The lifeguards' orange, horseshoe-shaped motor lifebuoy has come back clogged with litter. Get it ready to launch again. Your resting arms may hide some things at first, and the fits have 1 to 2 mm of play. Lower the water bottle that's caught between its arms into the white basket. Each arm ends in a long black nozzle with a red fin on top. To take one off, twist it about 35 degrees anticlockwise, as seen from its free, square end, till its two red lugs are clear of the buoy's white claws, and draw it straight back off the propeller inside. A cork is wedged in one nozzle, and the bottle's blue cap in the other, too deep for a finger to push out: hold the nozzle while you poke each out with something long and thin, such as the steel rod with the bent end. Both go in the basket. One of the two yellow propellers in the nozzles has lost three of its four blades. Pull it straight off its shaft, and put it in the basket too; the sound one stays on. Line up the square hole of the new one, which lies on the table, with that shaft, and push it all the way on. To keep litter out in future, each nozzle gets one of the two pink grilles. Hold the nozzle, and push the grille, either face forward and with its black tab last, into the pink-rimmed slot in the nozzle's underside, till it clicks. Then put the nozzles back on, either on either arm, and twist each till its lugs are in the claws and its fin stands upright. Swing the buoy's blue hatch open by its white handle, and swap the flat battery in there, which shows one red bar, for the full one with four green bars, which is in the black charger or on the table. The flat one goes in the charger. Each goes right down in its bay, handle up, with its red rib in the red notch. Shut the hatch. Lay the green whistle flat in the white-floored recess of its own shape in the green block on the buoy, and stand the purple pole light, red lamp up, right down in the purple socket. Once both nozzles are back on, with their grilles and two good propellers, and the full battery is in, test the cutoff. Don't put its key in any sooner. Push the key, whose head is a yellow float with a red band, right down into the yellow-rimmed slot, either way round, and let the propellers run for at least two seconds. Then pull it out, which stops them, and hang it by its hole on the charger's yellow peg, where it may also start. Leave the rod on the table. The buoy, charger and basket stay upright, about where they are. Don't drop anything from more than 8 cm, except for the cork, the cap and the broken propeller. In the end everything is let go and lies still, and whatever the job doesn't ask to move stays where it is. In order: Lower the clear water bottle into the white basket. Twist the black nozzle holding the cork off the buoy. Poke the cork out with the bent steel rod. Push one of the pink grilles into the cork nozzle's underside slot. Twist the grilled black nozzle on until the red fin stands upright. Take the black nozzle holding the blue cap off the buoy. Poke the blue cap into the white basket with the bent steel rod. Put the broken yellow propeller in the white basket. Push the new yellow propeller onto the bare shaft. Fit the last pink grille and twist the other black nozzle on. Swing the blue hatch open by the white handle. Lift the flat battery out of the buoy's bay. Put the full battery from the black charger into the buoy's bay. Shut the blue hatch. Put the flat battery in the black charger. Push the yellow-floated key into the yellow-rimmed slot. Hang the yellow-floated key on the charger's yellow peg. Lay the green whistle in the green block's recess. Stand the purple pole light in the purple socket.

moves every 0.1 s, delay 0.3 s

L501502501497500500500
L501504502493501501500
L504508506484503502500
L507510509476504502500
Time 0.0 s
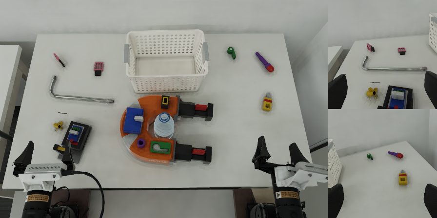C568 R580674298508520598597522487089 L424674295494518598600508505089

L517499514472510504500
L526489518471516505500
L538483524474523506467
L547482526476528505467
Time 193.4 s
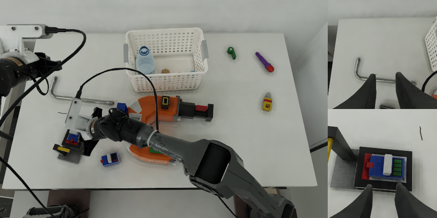C568 R438699310441580513517497598024 L425641338500575566600498501021

R491487504498504508500
R494490503499503505500
R496492502500502504500
R497494501
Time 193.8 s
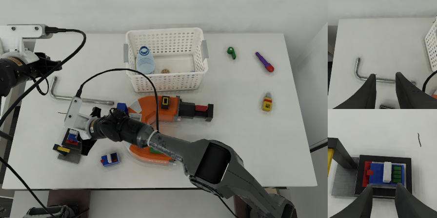C568 R435697311437576513520500598024 L425641338500575566600498501021

R498496500
R500497499
R500498499
hold
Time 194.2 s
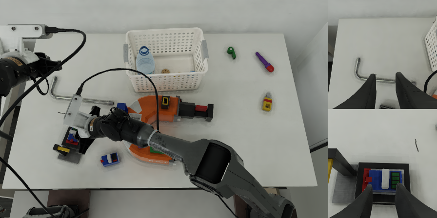C568 R434696311435574514522501597024 L425641338500575566600498501021

hold
hold
hold
hold
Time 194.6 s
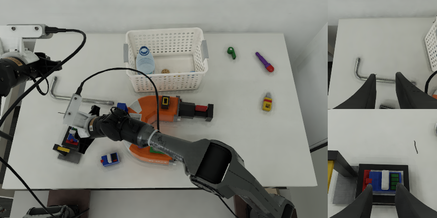C568 R434695311434574515522501597024 L425641338500575566600498501021

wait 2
R496503501
R493506503
R488512505
R485518506
R486520504
R488518503
R491513501
R494509500
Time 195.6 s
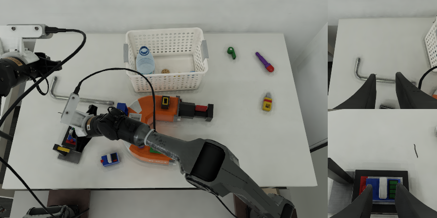C568 R430699313433573515523501597024 L425641338500575566600498501021

R496506499
R498504499
R499503498
R499503498
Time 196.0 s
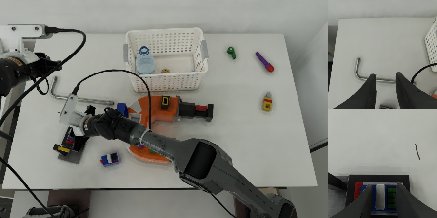C568 R428702315433573515524502597024 L425641338500575566600498501021

R499503498
R499503498
R500503498
R500502499
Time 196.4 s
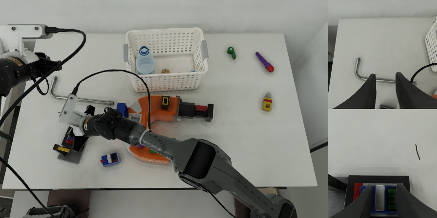C568 R428702314434573515524501597024 L425641338500575566600498501021

hold
hold
hold
R500500500500500500476
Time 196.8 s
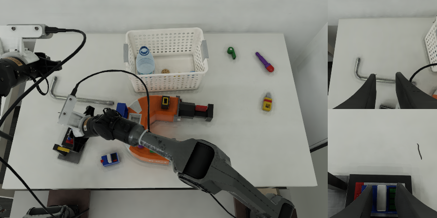C568 R428702314434574515523501597024 L425641338500575566600498501021

R500500500500500500476
R500500500500500500490
R500500500500500500491
R500500500500500500491
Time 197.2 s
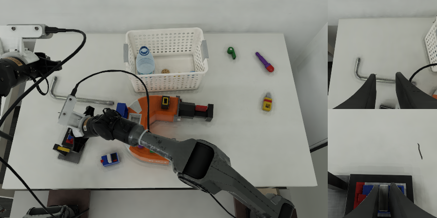C568 R428703314434574515522501597010 L425641338500575566600498501021

R500500500500500500491
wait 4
R500493500 L480501499500493500500
R500487500 L461501498500487501500
R501479500 L455502498500485501500
R501471500 L458501498500486501500
R501472500 L474502500500491500500
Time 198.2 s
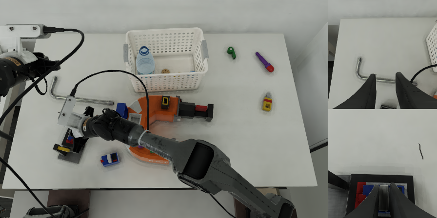C568 R428702314435575514522501598010 L420641338497575566600498507021

R501473500 L487502501500496500500
R504473499 L496502503
R507473499 L498502503
R514464498 L499502503
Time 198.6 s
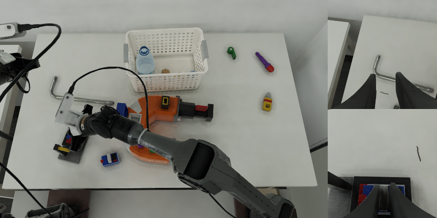C568 R428697313436575514522501597010 L410640337488574566598499519021

R521459497500499501491 L499502503
R526456497 L499502502
R529455499
R532458500500499501491
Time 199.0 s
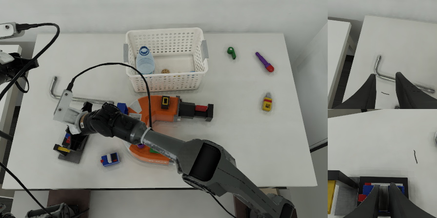C568 R431689312435575513521501598010 L410641337488575565598499519021

R533461500
R535464500500498500491
R535466500
R537470500
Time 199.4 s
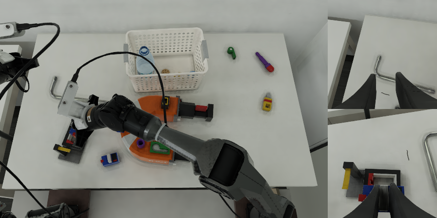C568 R440674311435575513520500598010 L410641337488575565598499519021

R539473500499498500491
R541479502
R542484503498497499491
R544493506498497499491
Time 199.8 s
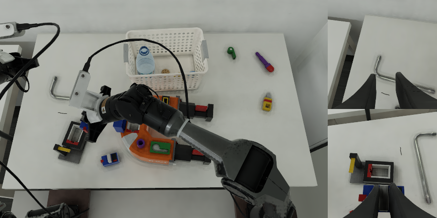C568 R452661311434574513518499598010 L410641337488575565598499519021

R544502507498497498491
R539517510497497498491
R534530512497496498491
R523542512496496499491
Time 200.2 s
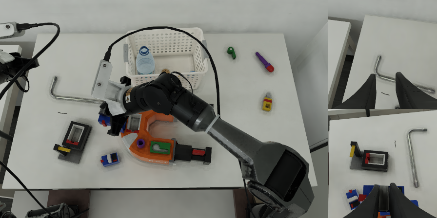C568 R466655314434574512515498599010 L410641337488575565598499519021

R514547512497497500491
R505549512497498501491
R500551511496499501491
R498549508495500500491
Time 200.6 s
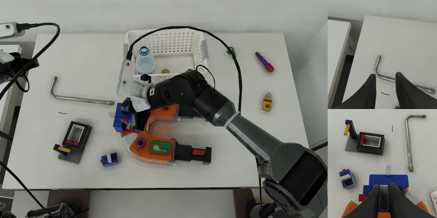C568 R476663317435575509510497599010 L410641337488575565598499519021

R498546504495500499491
R499536501495501499491
R500529500494501500491
R500522498494501500491
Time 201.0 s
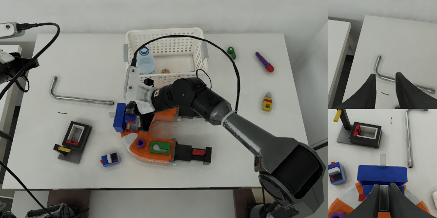C568 R476675320434575509508496600010 L410641337488575565598499519021

R500518497494501500491
R501516497494501499491
R501516497493501499491
R500516497493501499491
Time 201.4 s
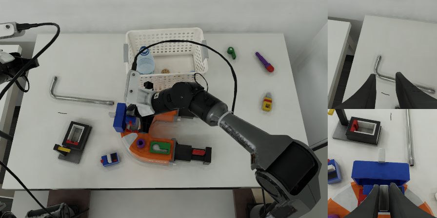C568 R476678321434574510509495599010 L410641337488575565598499519021

R501516497493501499491
R501513497494500499491
R501509497496500499491
R501504496
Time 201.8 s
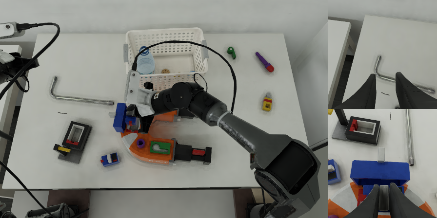C568 R476680321434574509509497600010 L410641337488575565598499519021

R500502497
R500501497
hold
hold
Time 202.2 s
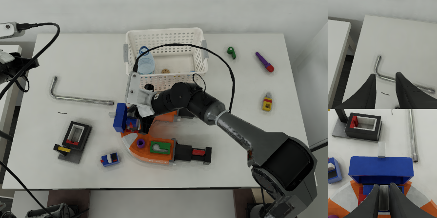C568 R476682321434575507510500600010 L410641337488575565598499519021

hold
R500505499
R500510499
R500508500
R500504502
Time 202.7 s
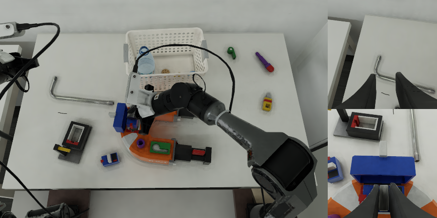C568 R477682320434575506510501600010 L410641337488575565598499519021

R499501503
R499500503
R499499503
R499499502
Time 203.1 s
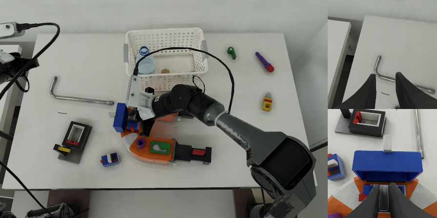C568 R477684319435576505509502600010 L410641337488575565598499519021

R499500502
hold
hold
hold
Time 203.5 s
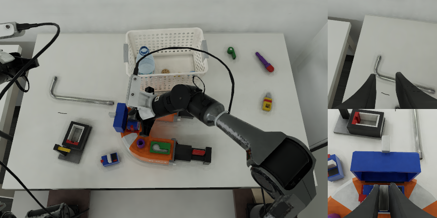C568 R477684320434575506509501600010 L410641337488575565598499519021

hold
R500503499
R500506499
R500506499
R499507499
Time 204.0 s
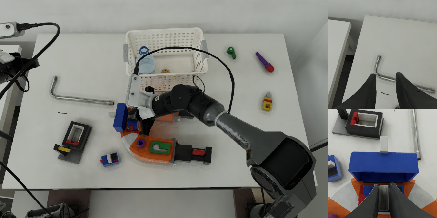C568 R477684320434575506510500600010 L410641337488575565598499519021

R499507499
R499507500
R500508500
R500508499
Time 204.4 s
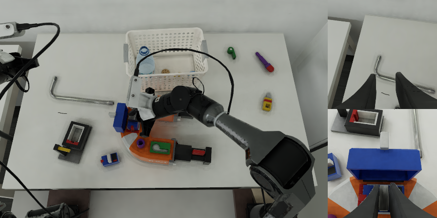C568 R477686320434575506510500600010 L410641337488575565598499519021

R500507499
R499507499
R499507499
R500506499
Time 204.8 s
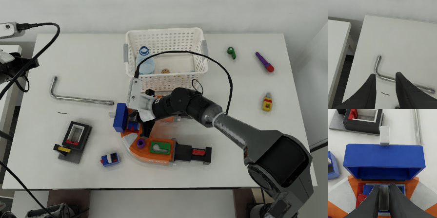C568 R477689320434575506510500600010 L410641337488575565598499519021

R500507499
R500508499499500500491
R500507499
R500505499
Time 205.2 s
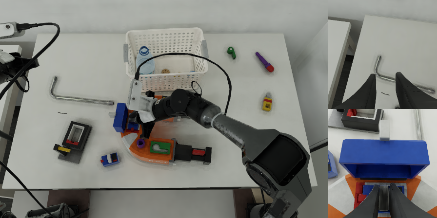C568 R477691320434575506510500599010 L410641337488575565598499519021

R500500500500500500491
hold
hold
hold
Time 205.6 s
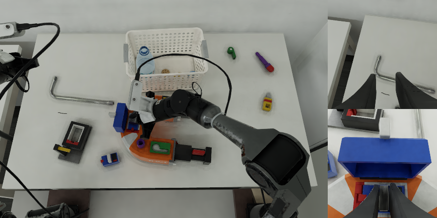C568 R477692320434575506510500600010 L410641337488575565598499519021

R500500500500500500517
R500500500500500500517
R500500500500500500512
hold
R504496497
R508491497
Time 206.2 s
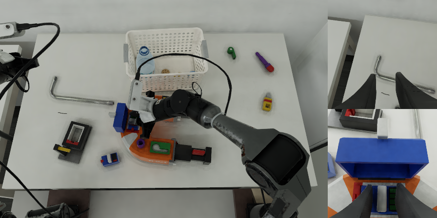C568 R477692321434575507510500599025 L410641337488575565598499519021

R518477493499499499500
R527462490500499498500
R521448485499499494500
R512443481498500490500
R484459492498500487500
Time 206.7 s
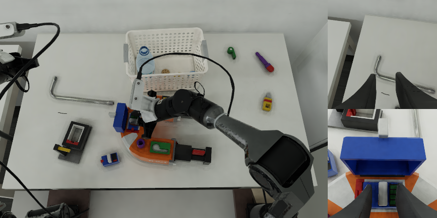C568 R480686319434575507511500599025 L410641337488575565598499519021

R461477503499500486500
R452504514499501488500
R455524519499502489500
R468528517500501493500
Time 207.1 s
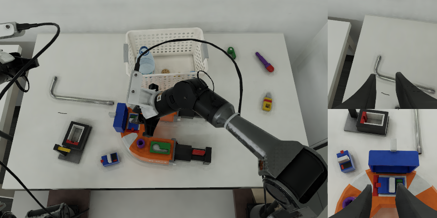C568 R474672316444583504509501600025 L410641337488575565598499519021

R478522515502501496500
R486512511503501499500
R489512509503501500500
R493510507503500500500
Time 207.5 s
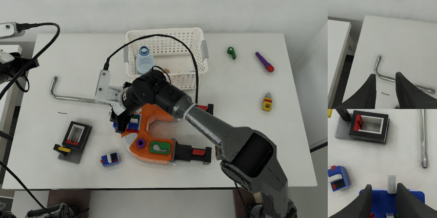C568 R464681320452588501509504599025 L410641337488575565598499519021

R495504507504500500500
R497496507505501501500
R498491507505501502500
R498489508505501502500
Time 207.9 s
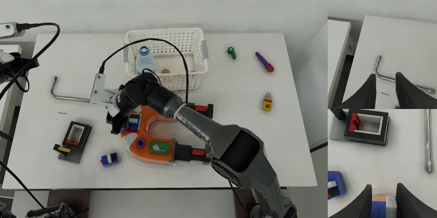C568 R461687320454589500510505599025 L410641337488575565598499519021

R498489507505500502500
R499489507505500502500
R499489507505500502500
R498490506504500502500
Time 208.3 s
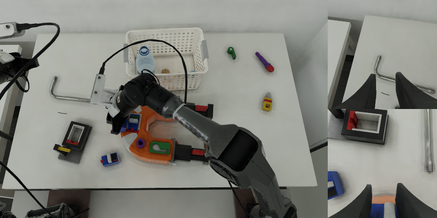C568 R461688320454589500510505599025 L410641337488575565598499519021

R498490504503500502500
R499492503
R500494501
R500496500
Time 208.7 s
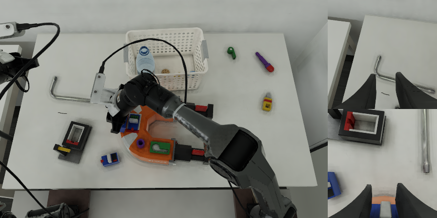C568 R461687321453588503510502599025 L410641337488575565598499519021

R500497500
hold
hold
hold
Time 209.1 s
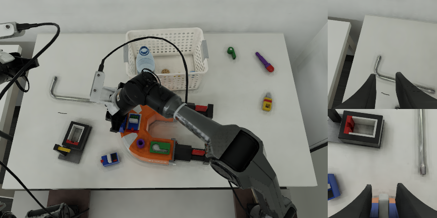C568 R461685322452588504510501599025 L410641337488575565598499519021

R500501500500500500495
R500501500500500500495
R500501500500500500495
R500501499500500500495
R500501500500500500495
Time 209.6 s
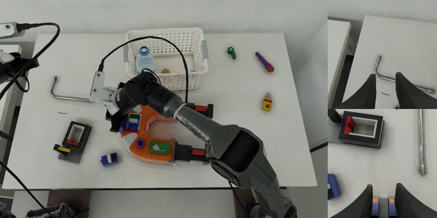C568 R461685322452588504510501600021 L410641337488575565598499519021

R500501500500500500495
R501501500500500500495
R501501499500500499495
R501502499500500499495
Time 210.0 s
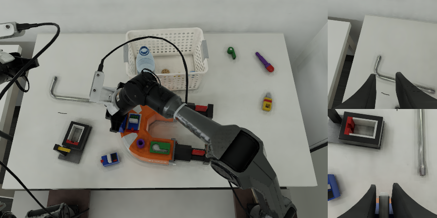C568 R460685322452588504510501600014 L410641337488575565598499519021

R501502499499500500495
R501501500499501500495
R501502499500500499495
R501501499499500499509
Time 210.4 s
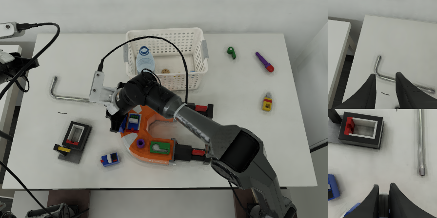C568 R460685322452588504510501600010 L410641337488575565598499519021

R501501499
hold
hold
hold
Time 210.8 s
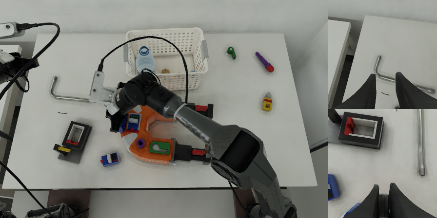C568 R460685322452588504510501600010 L410641337488575565598499519021

R506497499500500502500
R512493498500499504500
R518492497500499506500
R521492497500499506500
R521494497500500507500
R521496498500500507500
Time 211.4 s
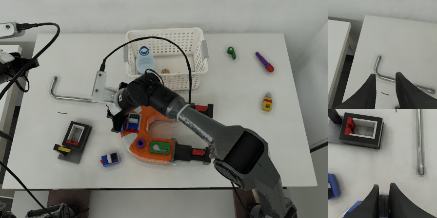C568 R463683321449586505509500600010 L410641337488575565598499519021

R521499498500500508500
R521501498500500508500
R520504498500500508500
R519506498500500507500
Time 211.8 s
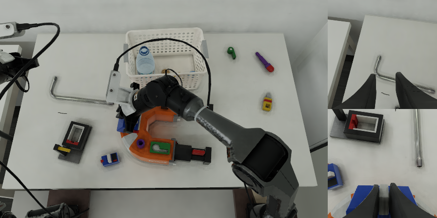C568 R470682320443582505509500600010 L410641337488575565598499519021

R518509498500500507500
R518512498500499507500
R516514499500499507500
R515516499499499507500
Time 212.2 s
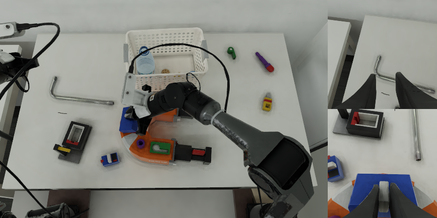C568 R477683320436577506510500600010 L410641337488575565598499519021

R511514499499499505500
R509513499499499503500
R506510499
R505509499
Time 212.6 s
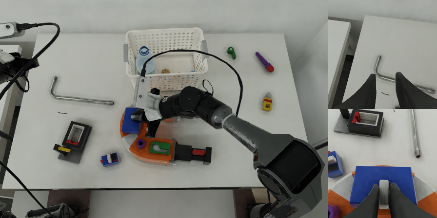C568 R481685319430571507509500600010 L410641337488575565598499519021

R505509499
R505509499
R505509499
R505509499
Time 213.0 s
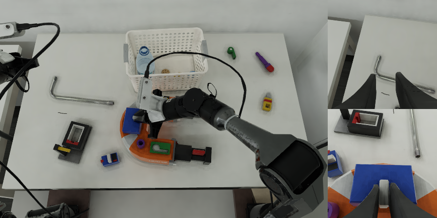C568 R481686319429570507509499600010 L410641337488575565598499519021

R505508500
R504507501
R504506501
R502504501
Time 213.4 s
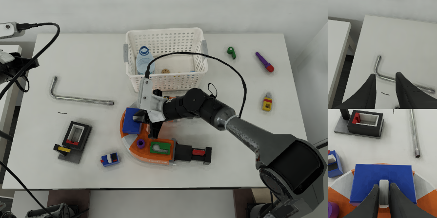C568 R481686319428569507509499600010 L410641337488575565598499519021

R501503501
R500503501
R500502501
R500502501
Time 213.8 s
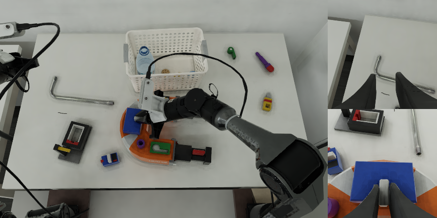C568 R482687319429570507509500600010 L410641337488575565598499519021

R500502501499500500518 L504505497498499500507
R500502501499500500518 L508509493497499499506
R503496498499500500509 L518522483493499498500
R505488494 L527531474490499498500
R519475495500505501517 L536541464487498497500
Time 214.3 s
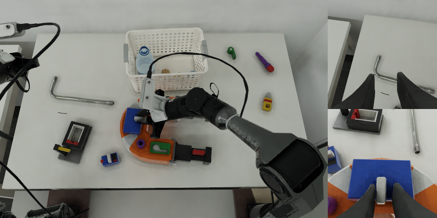C568 R484688321430571507510500600027 L410642337488576564598499520027

R532462496501511501517 L540548457484497496500
R550458501500521501508 L542553453482496496500
R562462505498528500500 L542555452481496497500
R571475508495533500500 L541555451481496498500
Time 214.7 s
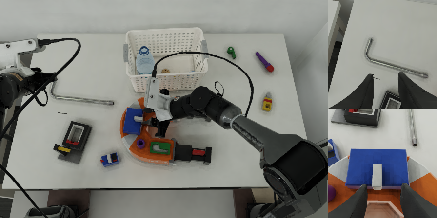C568 R490684321431572511514499599043 L422654328491583555598497520027

R575485510493535499500 L539555451481496498500
R576496511492537499500 L538555450480496499500
R577503512492538499500 L537556449479496500500
R577510513493539500500 L535555450480496501500
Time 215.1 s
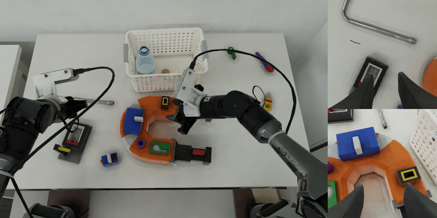C568 R514675323440575529546502589043 L439671314496592539597495523027

R577514515495540500500 L533555452480496501500
R576520516498541499500 L525545460483497502500
R576522519502542498500 L517536467485497502500
R576527520506541498500 L507526475489498504500
